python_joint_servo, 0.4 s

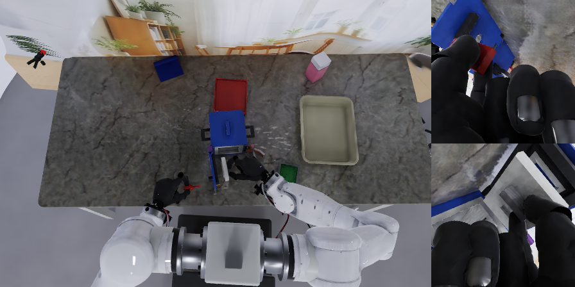R joints -70 -43 12 -91 -20 -15 -37, 307 1 85, -19 96 -23, -98 -19 1, 8, tips -1 -135 206, 3 -143 192, -25 -123 111, 3 -113 108, 6 -116 93. L joints 147 -64 -88 -119 51 -11 21, 230 146 114, 20 -92 -35, 98 21 1, 7, tips 26 146 191, 31 156 179, -4 137 98, 19 125 96, 23 129 78. Camera -14 32 1277, 34 2 -94, 4 -100 0
right.servo_j([-1.228, -0.757, 0.213, -1.590, -0.353, -0.262, -0.640])
right.gripper.move(0.008)
right.move_thumb(-0.001, -0.135, 0.206)
right.move_index(0.003, -0.143, 0.192)
right.move_middle(-0.025, -0.123, 0.111)
right.move_ring(0.003, -0.113, 0.108)
right.move_little(0.006, -0.116, 0.093)
left.servo_j([2.561, -1.112, -1.532, -2.085, 0.892, -0.187, 0.374])
left.gripper.move(0.007)
left.move_thumb(0.026, 0.146, 0.191)
left.move_index(0.031, 0.156, 0.179)
left.move_middle(-0.004, 0.137, 0.098)
left.move_ring(0.019, 0.125, 0.096)
left.move_little(0.023, 0.129, 0.078)

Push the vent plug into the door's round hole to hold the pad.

right.servo_j([-1.237, -0.825, 0.205, -1.491, -0.375, -0.341, -0.701])
right.gripper.move(0.000)
right.move_thumb(-0.002, -0.135, 0.206)
right.move_index(0.002, -0.143, 0.192)
left.gripper.move(0.000)
